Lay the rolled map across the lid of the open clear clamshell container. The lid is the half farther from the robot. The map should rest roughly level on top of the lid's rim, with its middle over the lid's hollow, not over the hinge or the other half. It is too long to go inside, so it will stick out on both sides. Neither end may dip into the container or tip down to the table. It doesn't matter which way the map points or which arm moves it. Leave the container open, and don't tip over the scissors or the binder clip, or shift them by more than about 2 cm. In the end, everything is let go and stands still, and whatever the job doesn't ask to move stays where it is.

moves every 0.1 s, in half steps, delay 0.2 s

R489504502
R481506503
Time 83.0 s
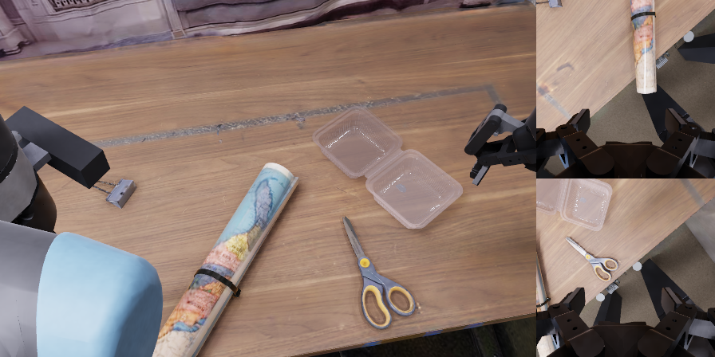C556 R565625322499600503585502447085 L444628299499600497584499446085

R454516506
R433526508
R398540512
R381548515498496500500
R363558516496494499500
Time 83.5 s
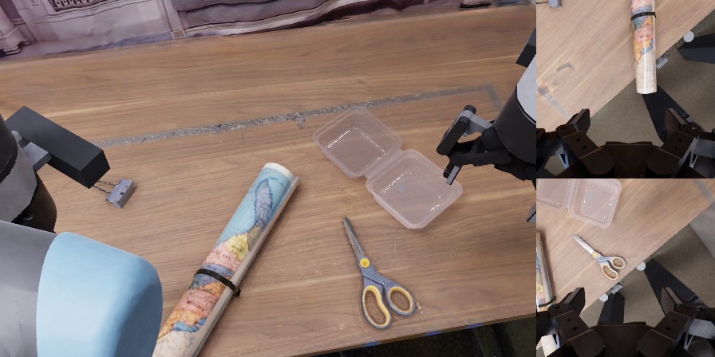C556 R555628323499600503585503447085 L444628299499600497584499446085

R357564516496494499500
R353566516496494499500
R354566518498494500500
R356570518496494499500
R359572517498494500500
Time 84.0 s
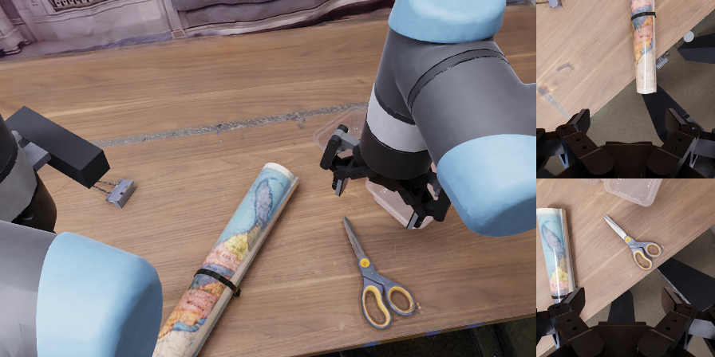C556 R523641328499600502587502451085 L444628299499600497584499446085

R361578515496494497500
R365582516
R379586516
R392588513500498500500
R419584510
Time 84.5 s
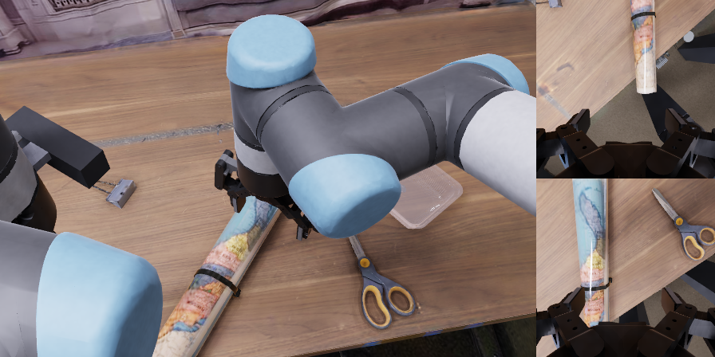C556 R492658332500600500589500454085 L444628299499600497584499446085

R438580505
R465564504
R476552500
R490536498
R494530497
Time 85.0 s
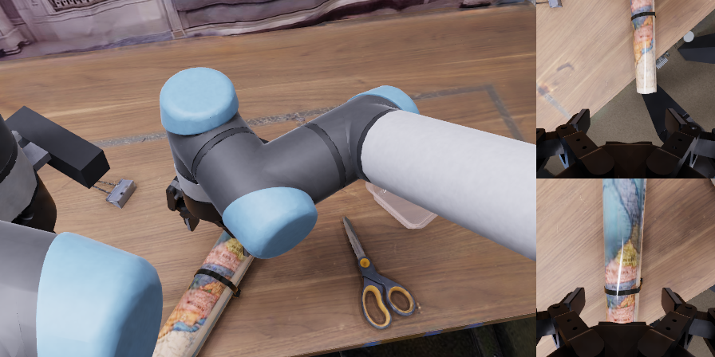C556 R479673334500600501589501455085 L444628299499600497584499446085

R501520496
R501514496
R501510494
R501508494
R501508494
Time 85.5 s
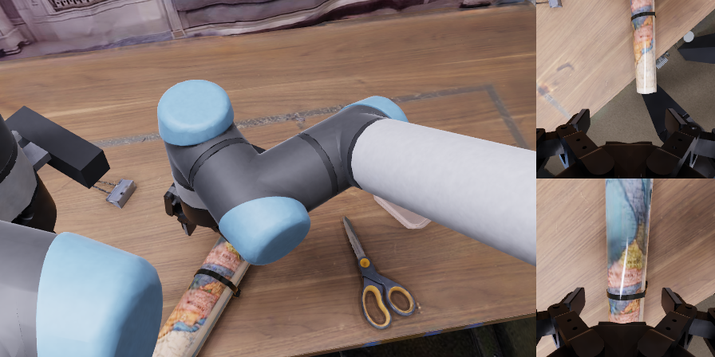C556 R478676334500600501589501455085 L444628299499600497584499446085

R503508494
R503506494
R503504496
R501504496
R500504498
R500504498
R502502498
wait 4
R504510499
R506518499
R506542501498502500500
R504558501498506500500
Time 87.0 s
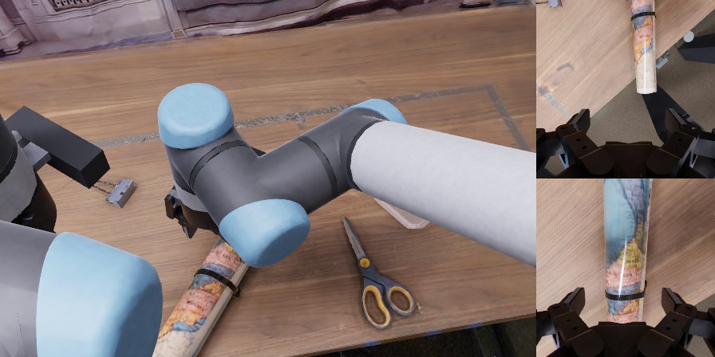C556 R479678334500600501589500455085 L444628299499600497584499446085

R502574500
R502576498
R500566500
R500552498
R500534498
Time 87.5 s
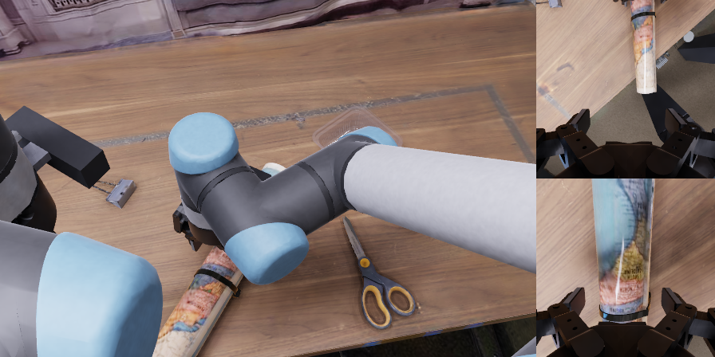C556 R479692334500600500588500453085 L444628299499600497584499446085

R502526498
R500516498
R500512498
R500508498
R500506498
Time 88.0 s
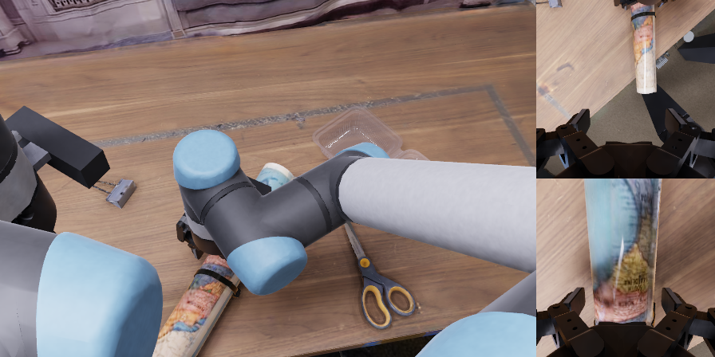C556 R479697334500600500588500453085 L444628299499600497584499446085

R500504498
hold
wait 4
R500498500500500500460
R500494500500500500460
R500490500500500500460
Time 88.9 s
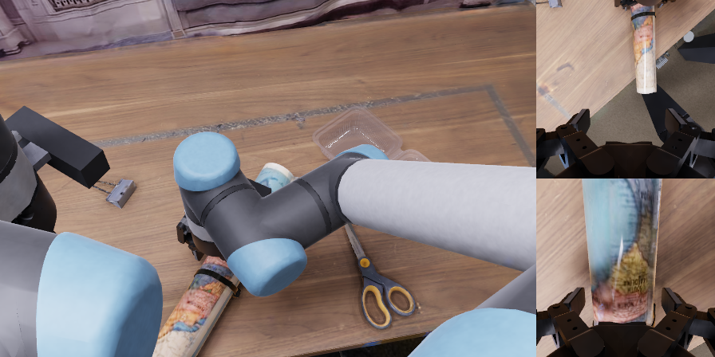C556 R479697334500600500588500453082 L444628299499600497584499446085

R500486500500500500460
R500484502502500500460
R499480504502500500460
R497474504502500500460
R498470502500500500460
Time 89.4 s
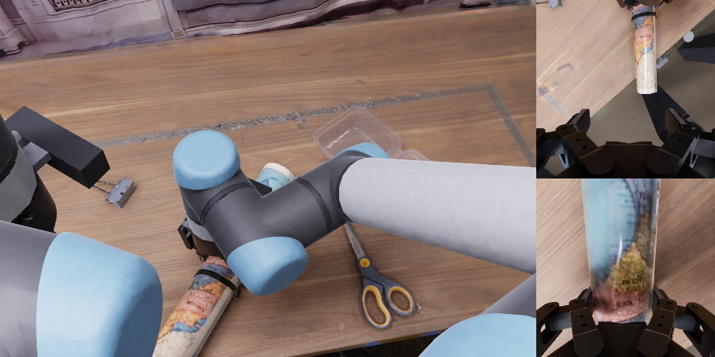C556 R480696334501600500588499453057 L444628299499600497584499446085

R499448504
R501430508
R521410530
R541408552
R570422582504506503490
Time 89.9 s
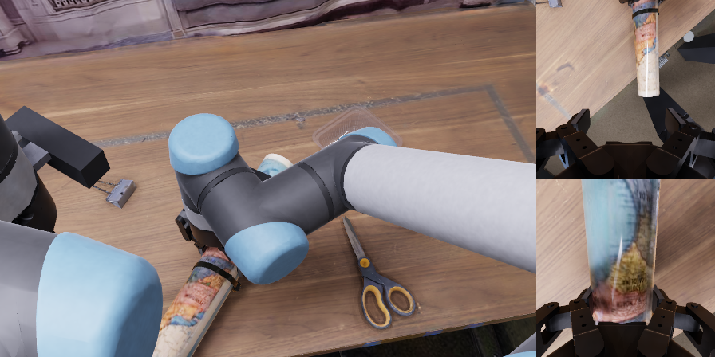C556 R480686334501600499588498453057 L444628299499600497584499446085

R584440595504510503490
R598462607502516502490
R598470607502518500490
R600482610502524500490
R598490607502526500490
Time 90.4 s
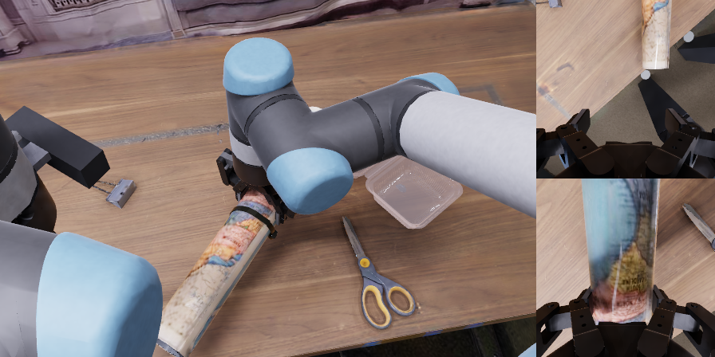C556 R499675354500600499584500446057 L444628299499600497584499446085

R600494608500528500490
R600494608500526500490
R600496608500524500490
R601498606500522500490
R594500599500518500490
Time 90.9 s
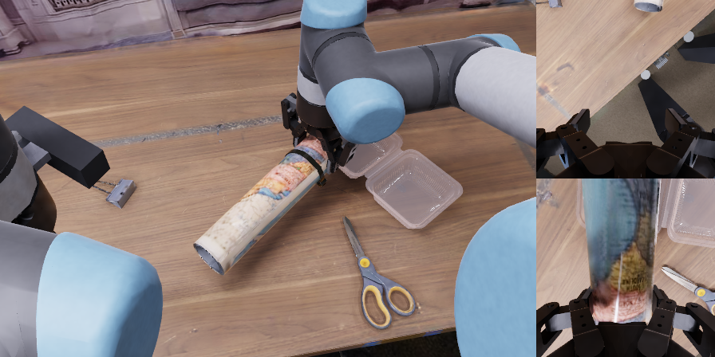C556 R521674378500600500571500430057 L444628299499600497584499446085

R587502591500514500490
R571506576502508500490
R561510566
R544514547
R534514537
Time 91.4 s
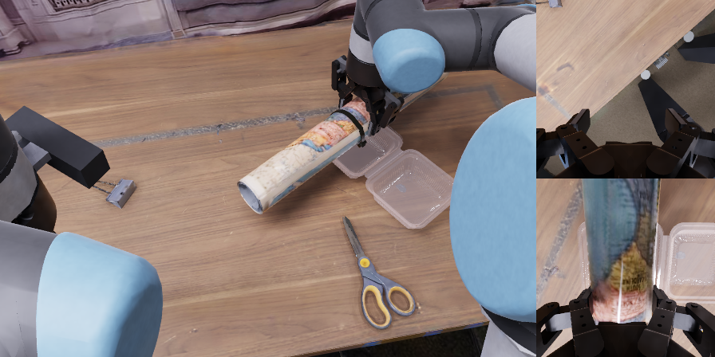C556 R539676396500600500564500423057 L444628299499600497584499446085

R520514522
R513510517
R505506507
R503502505
R501500504
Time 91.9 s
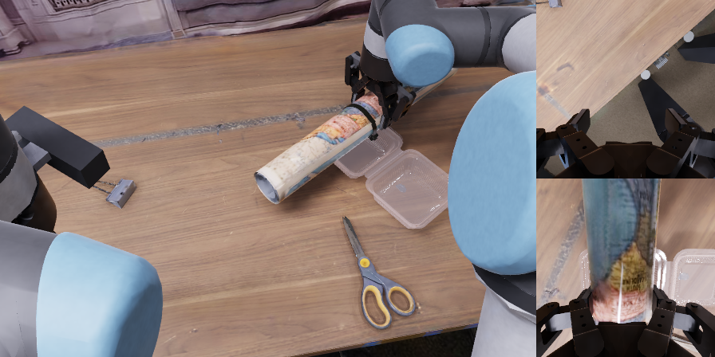C556 R543679401500600500564500423057 L444628299499600497584499446085

R501498504
R502498502
R502496502
R502496502
R501496504
R501496504
R502496502
hold
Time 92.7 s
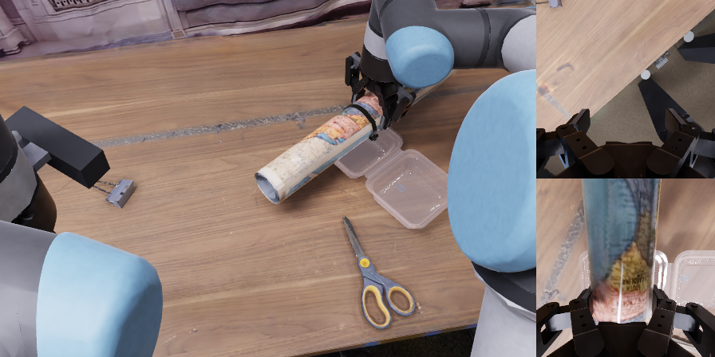C556 R544680401500600500564500423057 L444628299499600497584499446085

hold
R502506500
R502514500
R500522500
R500524500
R500524500
R500522500
R500516500
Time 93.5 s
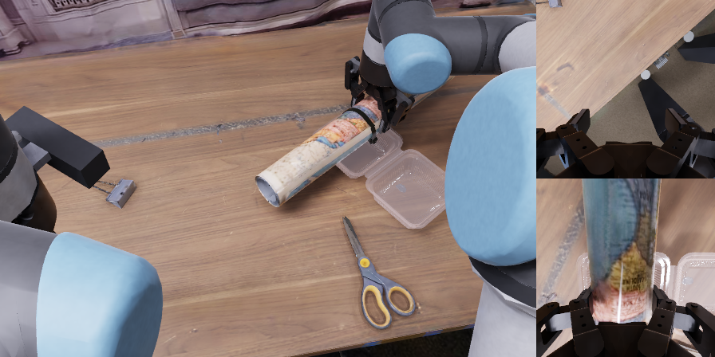C556 R544683401500600500564500423057 L444628299499600497584499446085

R500512500
R500506498
R500504498
hold
hold
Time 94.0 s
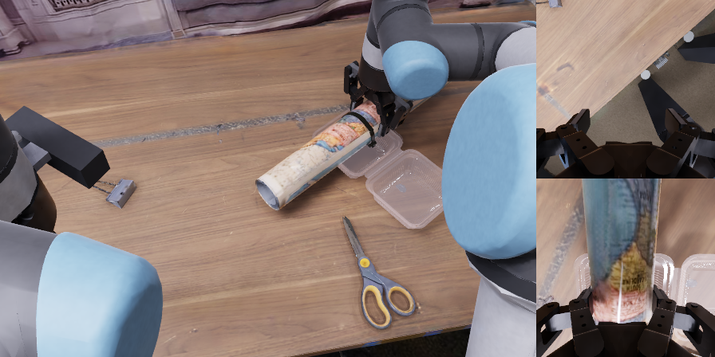C556 R544686401500600500564500423057 L444628299499600497584499446085

R500502500500500500528
R500502500500500500528
R500500500500500500528
R500500500500500500520
R500490500500500500509
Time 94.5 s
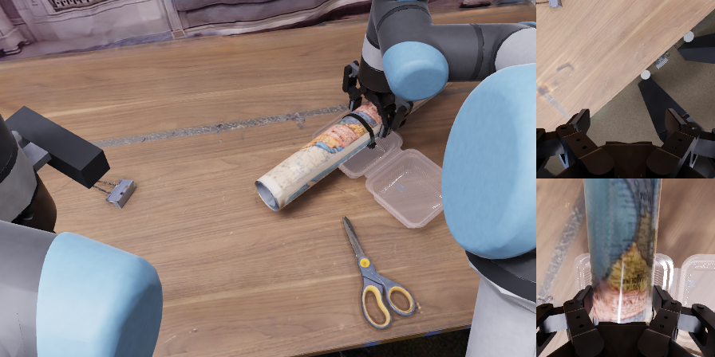C556 R544686401500600500564500423077 L444628299499600497584499446085

R500480500
R500450500
R500426502
R500404502
R500402502
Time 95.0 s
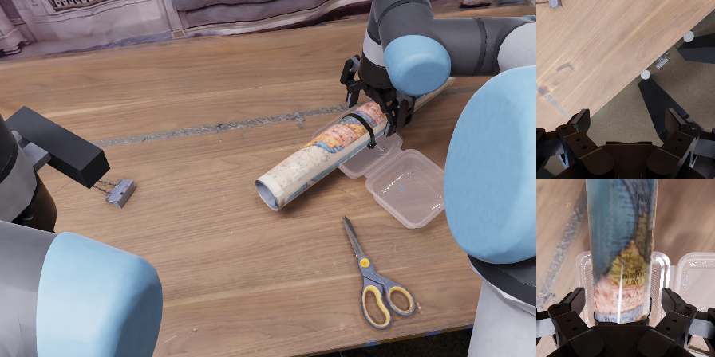C556 R544680401500600500564500423085 L444628299499600497584499446085

R500414502
R499430504
R500452502
R500462502
R500476502
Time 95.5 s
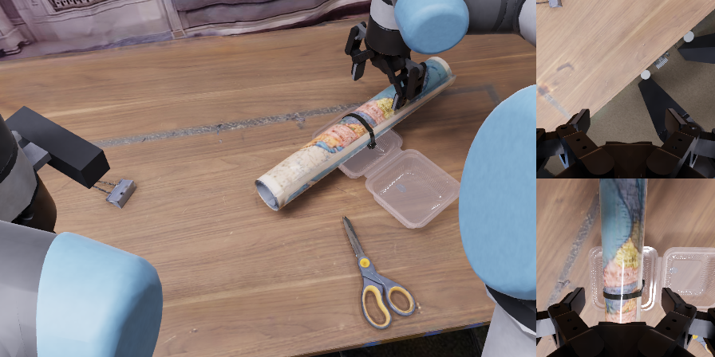C556 R544664401500600500564500423085 L444628299499600497584499446085

R500480502
R500486502
R500486502
R500490502
R500490502
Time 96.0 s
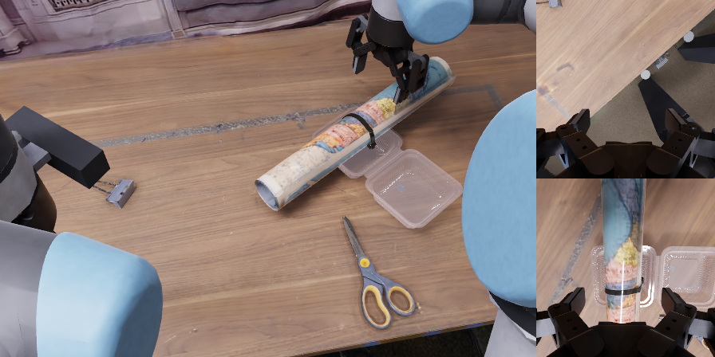C556 R544662401500600500564500423085 L444628299499600497584499446085

R500490502
R500490502
R500492500
R500492500
R500494500
R500494502
R500494502
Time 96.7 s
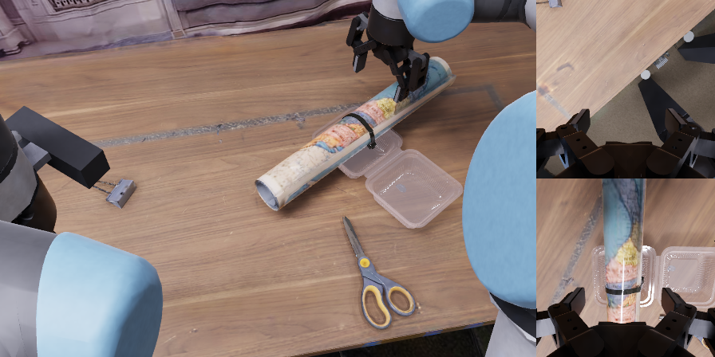C556 R544661401500600500564500423085 L444628299499600497584499446085

R500496500
hold
hold
hold
hold
hold
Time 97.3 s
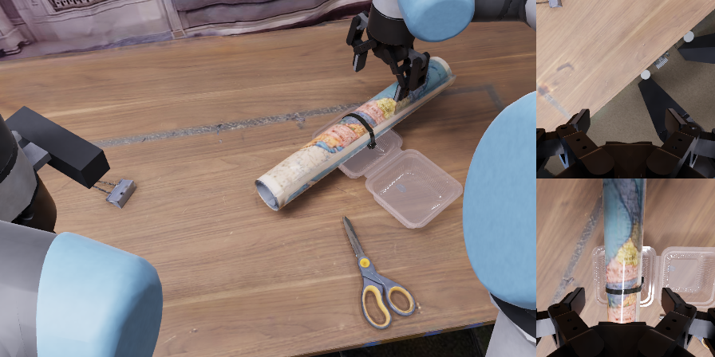C556 R544661401500600500564500423085 L444628299499600497584499446085

hold
hold
hold
hold
hold
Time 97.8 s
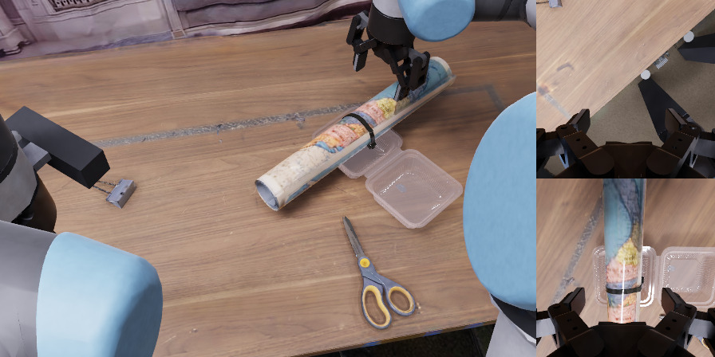C556 R544661401500600500564500423085 L444628299499600497584499446085

hold
hold
hold
hold
hold
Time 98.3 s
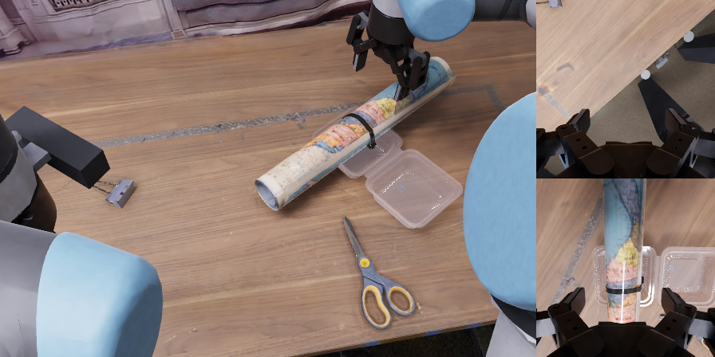C556 R544661401500600500564500423085 L444628299499600497584499446085

done
